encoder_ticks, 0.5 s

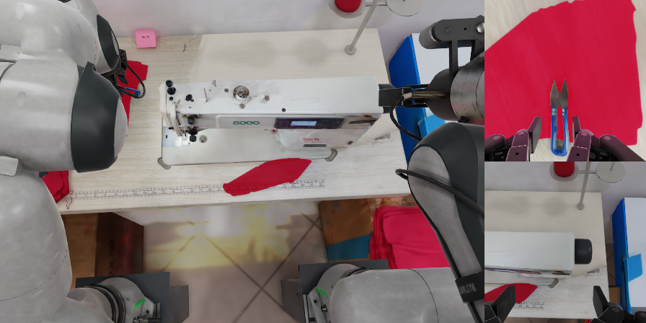R joints -1 -65 -9 -164 -7 127 -6, 344 -332 376, 46 0 -89, 1 -100 1, 89. L joints -25 34 26 -116 -25 144 -53, 594 293 29, -1 0 -100, 94 -34 -1, 41. Camera 65 -8 908, 31 -4 -95, -6 -100 2
2035,1311,1942,180,1971,3492,1985,89,1766,2437,2339,733,1766,3687,1444,41

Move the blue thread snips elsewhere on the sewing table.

2035,1311,1942,180,1971,3492,1985,89,1781,2461,2323,747,1753,3700,1458,0
